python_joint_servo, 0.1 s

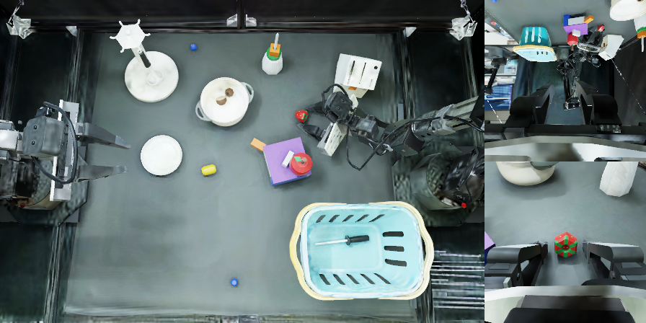R joints -29 11 69 1 -49 0, 171 -162 17, 42 74 -53, 87 -49 0, 40. L joints 1 -55 51 -2 30 2, 5 199 290, 0 -89 -45, 100 0 0, 31. Camera -120 0 850, 21 0 -98, 0 -100 0
right.servo_j([-0.512, 0.192, 1.201, 0.018, -0.848, 0.002])
right.gripper.move(0.040)
left.servo_j([0.025, -0.964, 0.886, -0.032, 0.526, 0.036])
left.gripper.move(0.031)

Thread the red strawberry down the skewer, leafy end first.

right.servo_j([-0.513, 0.057, 1.199, 0.019, -0.715, 0.000])
right.gripper.move(0.042)
